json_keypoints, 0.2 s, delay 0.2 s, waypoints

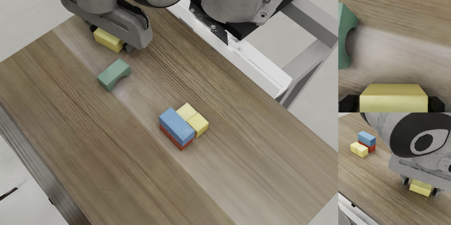R 269 -95 20, 0 0 -100, 26 -97 0, 77. Camera 470 323 558, -29 -34 -90, -75 66 -1
{"arm": {"points": [268.4, -95.0, 139.6, 256.7, -48.1, 19.7, 281.3, -141.4, 19.6]}}

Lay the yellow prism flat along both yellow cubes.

{"arm": {"points": [272.9, -96.4, 139.6, 261.4, -51.6, 19.8, 285.2, -140.1, 19.5]}}
